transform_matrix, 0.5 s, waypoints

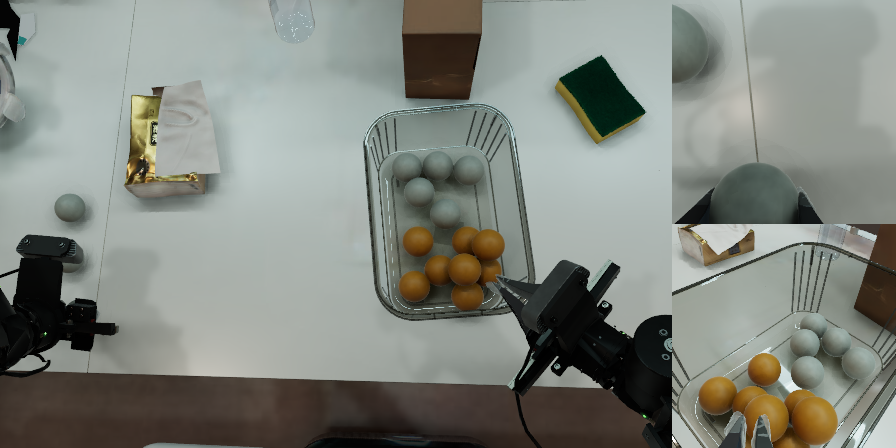R 268 -113 135, 60 71 -37, 77 -64 2, 6. L 236 410 56, 27 -2 -96, -9 -100 -1, 33. Camera 150 9 845, 25 9 -96, 3 -100 -8
right matrix: 0.216 0.770 0.600 0.268 0.296 -0.637 0.712 -0.113 0.931 0.024 -0.365 0.135; gripper: 0.006
left matrix: 0.958 -0.089 0.271 0.236 -0.088 -0.996 -0.017 0.410 0.272 -0.007 -0.962 0.056; gripper: 0.033

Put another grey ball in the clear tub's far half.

right matrix: 0.278 0.763 0.584 0.262 0.326 -0.646 0.690 -0.118 0.904 -0.001 -0.428 0.116
left matrix: 0.896 -0.332 0.296 0.275 -0.315 -0.943 -0.105 0.305 0.314 0.001 -0.949 0.136; gripper: 0.022
